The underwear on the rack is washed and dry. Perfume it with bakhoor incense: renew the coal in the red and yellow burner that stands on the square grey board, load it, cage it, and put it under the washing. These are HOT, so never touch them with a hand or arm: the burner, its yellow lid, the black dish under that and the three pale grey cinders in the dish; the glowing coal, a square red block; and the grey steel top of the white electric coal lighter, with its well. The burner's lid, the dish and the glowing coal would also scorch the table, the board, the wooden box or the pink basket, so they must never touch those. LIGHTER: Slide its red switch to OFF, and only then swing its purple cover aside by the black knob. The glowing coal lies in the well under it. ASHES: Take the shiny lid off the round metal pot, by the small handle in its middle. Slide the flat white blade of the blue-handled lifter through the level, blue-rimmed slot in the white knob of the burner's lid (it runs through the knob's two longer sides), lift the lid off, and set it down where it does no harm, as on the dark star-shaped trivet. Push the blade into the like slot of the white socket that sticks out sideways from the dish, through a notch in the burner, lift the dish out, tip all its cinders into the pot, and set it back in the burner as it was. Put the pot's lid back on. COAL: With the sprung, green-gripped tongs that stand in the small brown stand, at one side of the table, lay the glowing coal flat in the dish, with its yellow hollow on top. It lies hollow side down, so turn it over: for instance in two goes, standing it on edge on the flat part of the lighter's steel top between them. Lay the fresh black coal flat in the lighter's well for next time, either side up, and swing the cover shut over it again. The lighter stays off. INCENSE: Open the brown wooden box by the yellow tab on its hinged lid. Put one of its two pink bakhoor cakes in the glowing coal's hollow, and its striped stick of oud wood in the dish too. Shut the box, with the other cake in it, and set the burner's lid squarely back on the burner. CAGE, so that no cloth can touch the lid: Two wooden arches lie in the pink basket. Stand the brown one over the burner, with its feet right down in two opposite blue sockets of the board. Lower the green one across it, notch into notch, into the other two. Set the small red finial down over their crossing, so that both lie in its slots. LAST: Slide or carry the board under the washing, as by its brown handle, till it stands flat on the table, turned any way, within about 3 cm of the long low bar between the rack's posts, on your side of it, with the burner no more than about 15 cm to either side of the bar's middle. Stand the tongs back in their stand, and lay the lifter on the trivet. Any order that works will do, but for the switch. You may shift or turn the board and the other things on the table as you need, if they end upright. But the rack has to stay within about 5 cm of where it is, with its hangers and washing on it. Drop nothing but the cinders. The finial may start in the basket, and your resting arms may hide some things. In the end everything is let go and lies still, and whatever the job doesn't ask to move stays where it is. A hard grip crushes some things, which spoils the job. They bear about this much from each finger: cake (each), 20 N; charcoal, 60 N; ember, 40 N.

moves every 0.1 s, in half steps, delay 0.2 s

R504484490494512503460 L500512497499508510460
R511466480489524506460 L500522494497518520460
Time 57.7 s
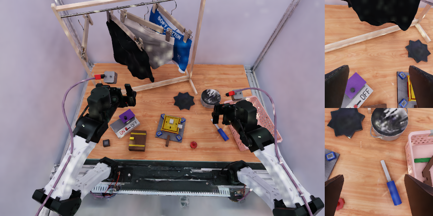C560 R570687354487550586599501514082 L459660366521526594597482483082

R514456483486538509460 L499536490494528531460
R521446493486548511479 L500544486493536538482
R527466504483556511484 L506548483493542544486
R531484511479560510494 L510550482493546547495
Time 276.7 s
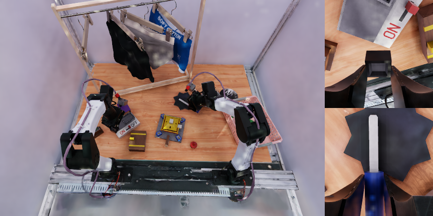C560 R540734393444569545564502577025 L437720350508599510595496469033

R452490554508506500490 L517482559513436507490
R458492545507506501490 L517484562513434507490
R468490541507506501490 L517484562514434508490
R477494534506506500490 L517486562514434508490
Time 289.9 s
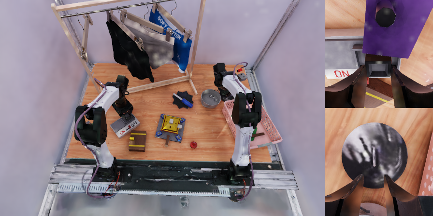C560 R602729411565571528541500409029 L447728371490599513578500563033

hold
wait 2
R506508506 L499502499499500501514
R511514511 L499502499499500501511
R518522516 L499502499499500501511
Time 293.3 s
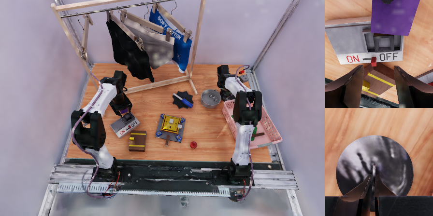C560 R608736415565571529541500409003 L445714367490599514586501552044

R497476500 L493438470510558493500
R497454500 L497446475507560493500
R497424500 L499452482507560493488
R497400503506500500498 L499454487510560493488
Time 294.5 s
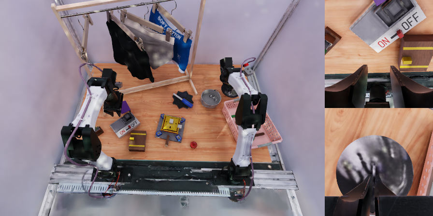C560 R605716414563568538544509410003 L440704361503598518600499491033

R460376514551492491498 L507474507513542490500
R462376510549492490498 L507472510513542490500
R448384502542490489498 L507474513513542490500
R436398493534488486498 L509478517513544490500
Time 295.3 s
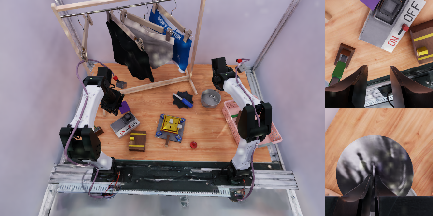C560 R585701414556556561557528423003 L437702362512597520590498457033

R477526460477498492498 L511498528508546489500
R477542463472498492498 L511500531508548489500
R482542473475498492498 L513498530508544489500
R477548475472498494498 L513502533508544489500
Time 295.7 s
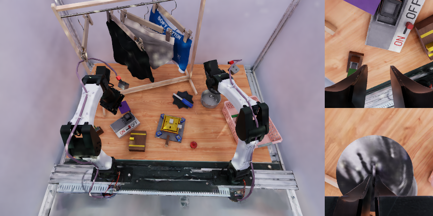C560 R579708408555563555561514422003 L436703366517597518579498438033

R476548476470496499498 L513504535510546490500
R477534480477498500498 L514502531510542490500
R483514486486498500498 L513508538510546487500
R489494492 L513512547510550487500
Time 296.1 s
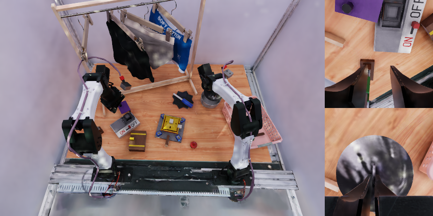C560 R576719404555571544563500422003 L435706369520597515566497425033

R493478501 L511520559513556487500
R493472507507500501498 L513524561513556487500
R493476507507500501498 L516516549513546487500
R494476506508500500498 L517510548513538487500
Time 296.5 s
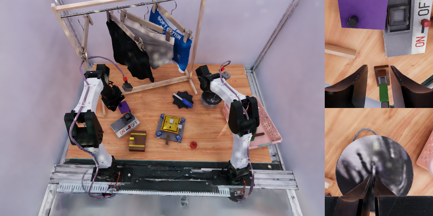C560 R576720403555572542563497422003 L434711375525596509547496412033

R496478507508500500498 L518504547513530487500
R497480506506500500498 L517504545513524487500
R500482506506500500498 L517506540510520487500
R501482504 L517504534510518487500
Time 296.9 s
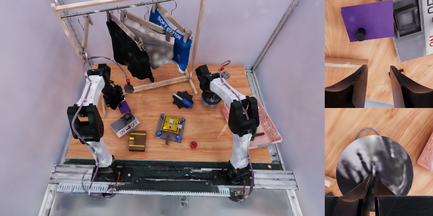C560 R575719403555572543563498423003 L434713380527596507536497407033

R504488501 L517502534510516487500
R503488500 L518500532510514487500
R503490500 L517500531510512487500
R503490500 L518500530510512487500
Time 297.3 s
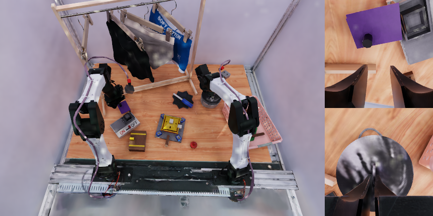C560 R575719404554572543563499423003 L434716382528596506529497404033

R503490500 L518496524508510489500
R503494500 L518492521508506489500
L518490518508504489500
R503504500 L517488517508502489500
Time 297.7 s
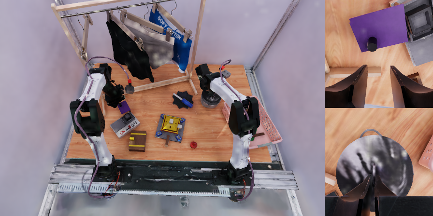C560 R575717404554571544563500423003 L434717384528596505526498403033

R503504500 L518488516508502489500
R503504500 L518488516508502489500
R503504500 L517490514507502490500
R503504500 L513492510504502493500
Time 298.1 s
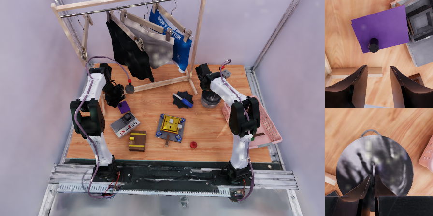C560 R575717404554571544563500423003 L435717385530595507525499403033

R501504499 L508494506
R501504499 L504498501
R501504499
R501504499 L497502497
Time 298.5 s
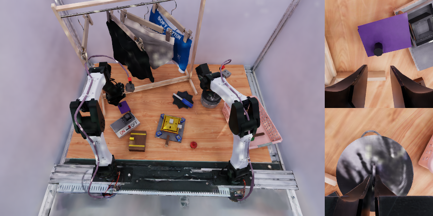C560 R575717404555571545563500422003 L436716386533594509525500403033

R501504499 L497502497
R501504499 L497502497
R501504499
R501504499
R499508499 L501510504501500501500
R497510497 L503518508
R497508497 L506526508
R499508496 L508534506
R497520497 L511540500
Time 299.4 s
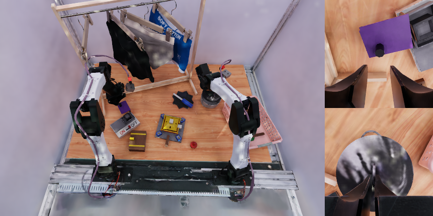C560 R575717404555571545563500422003 L436716388533594510524502403033

R499534499 L514542494
R497540500 L517542491494502500500
R496540501 L518542487
R496530504 L516534487
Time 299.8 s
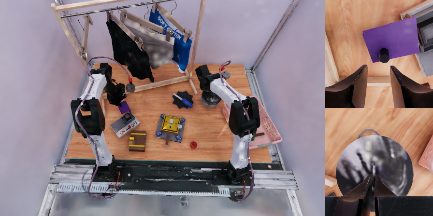C560 R575720403555571544563499422003 L436720389533594510524502403033

R496522504 L513526487
R496518501 L511516483497496500500
R496516501 L508514475497490500500
R497516500 L508512463497486500500
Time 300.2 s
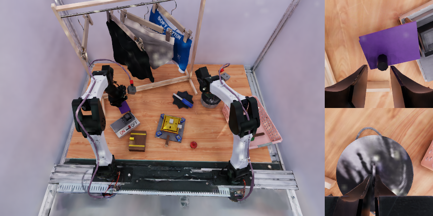C560 R575722404555571545563501422003 L437724388533594509524501403033

R499516499 L507502459500484500500
R497516497 L506494452501478501500
R497516497 L504494448501470501500
R497514497 L510492439500464500500
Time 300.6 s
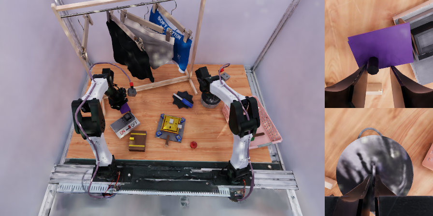C560 R575722404554571545563501422003 L437725384532594512531501405033

R499510499 L518492428497462497500
R499506499 L528492426497460497500
R499504499 L538494433499460499500
R499504499 L545496446500466500500
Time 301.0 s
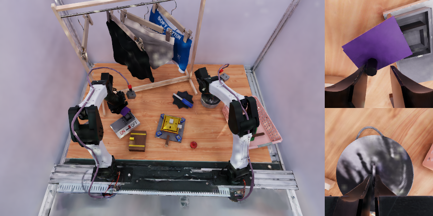C560 R575723404555570545563500422003 L438725374530594516546500411033

R499504499 L542496457500470500500
R499504499 L535498467500474500500
R499504499 L521500476501480501500
R499504499 L520500480501484501500
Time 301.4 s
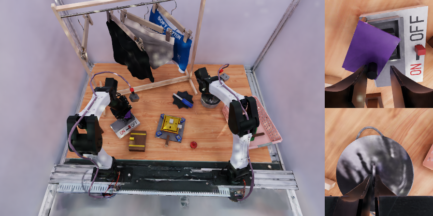C560 R575723404555570545563500422003 L445724368529594518556499417033

R499504499 L517500483501486504500
R499504499 L520500483501488504500
R499504499 L520500483503490503500
R499504499 L520500483503490503500
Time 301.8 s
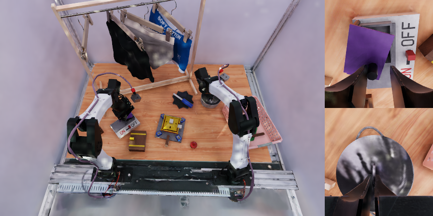C560 R575723404555570545563500422003 L447724367528594519559499420033

R499504499 L518500484503490503500
R499504499 L514500486503490503500
L508500489503492503500
R499504499 L503500489503492503500
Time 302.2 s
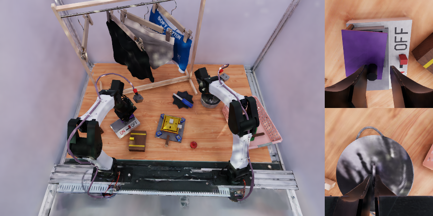C560 R575723404555570545563500422003 L450724366528594520561499421033

L501500490503494503500
L501500490
L501500490
L501500490
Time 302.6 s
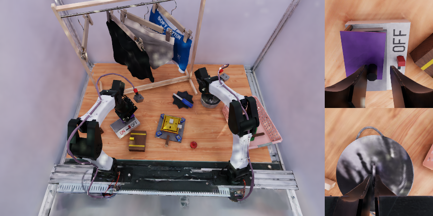C560 R575723404555570545563500422003 L450724366527594521563499422033

L500500492
L497502494
L499502496
L499502496
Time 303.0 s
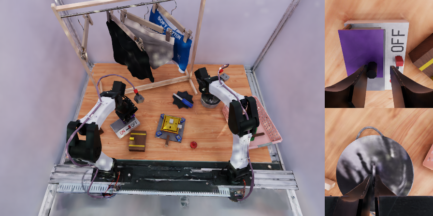C560 R575723404555570545563500422003 L451724365526594523564501423033

hold
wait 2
R499502499499500501526 L493488499
R500502497499500501526 L486474497
R500502497499500501522 L480460497
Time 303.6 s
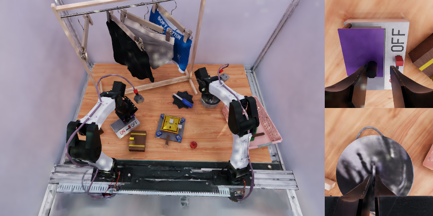C560 R574723404555570545563501422016 L450724365526594523564501423033

R506502492 L475446500
R506502492 L482450501
R504502490 L489464506
R489484480 L496478507
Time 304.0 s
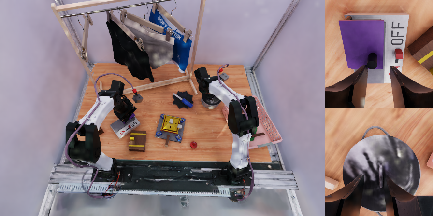C560 R574723405554570546563502422028 L448720364525595521565500424033

R473466468 L499484510503504497500
R484438459492500500500 L499482516504504496500
R494410460490498501500 L499482518507504496500
R504402479 L501484518507502496500
